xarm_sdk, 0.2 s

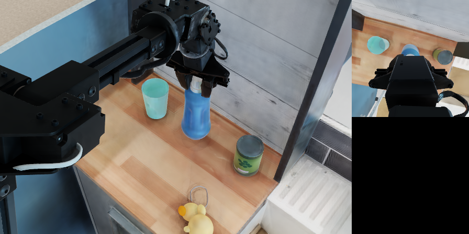R 392 83 144, 21 5 -98, 22 -97 0, 23. Camera 30 -177 610, 49 41 -77, 64 -77 0
arm.set_servo_cartesian([392.5, 83.3, 144.5, -180.0, -12.5, 12.9])
arm.set_gripper_position(385)

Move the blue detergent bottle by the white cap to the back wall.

arm.set_servo_cartesian([399.1, 81.0, 133.2, -179.5, -11.6, 12.8])
arm.set_gripper_position(130)
